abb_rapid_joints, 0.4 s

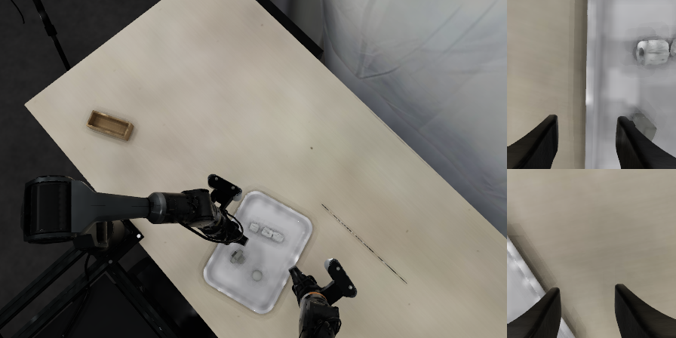R joints 33 99 -51 0 40 44, 265 -141 81, 14 6 -99, -18 -98 -9, 39. L joints -38 92 -46 -8 41 -48, 211 113 72, 5 -12 -99, 30 -94 13, 42. Camera 221 10 1023, 15 17 -97, 73 -68 0
T_ROB_R: MoveAbsJ [33.3,98.6,-51.4,-0.3,40.0,43.7], vmax, fine, tool0;
T_ROB_R: g_MoveTo 38.9;
T_ROB_L: MoveAbsJ [-37.5,92.1,-45.7,-7.7,40.8,-47.8], vmax, fine, tool0;
T_ROB_L: g_MoveTo 41.6;

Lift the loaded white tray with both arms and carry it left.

T_ROB_R: MoveAbsJ [36.3,101.2,-52.8,4.0,36.7,28.5], vmax, fine, tool0;
T_ROB_R: g_MoveTo 39.2;
T_ROB_L: MoveAbsJ [-37.5,92.1,-45.7,-8.6,40.8,-47.0], vmax, fine, tool0;
